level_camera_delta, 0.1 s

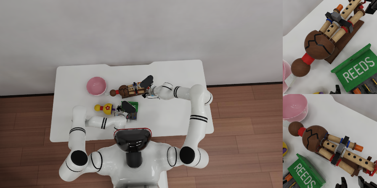R 26 1170 374, -31 92 25, 71 5 70, 29. L -132 1209 263, -7 88 47, 75 36 -56, 49. Camera 1300, 0 95 30, 100 0 0

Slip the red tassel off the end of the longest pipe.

R505491513499515495501 L492493521506513510501
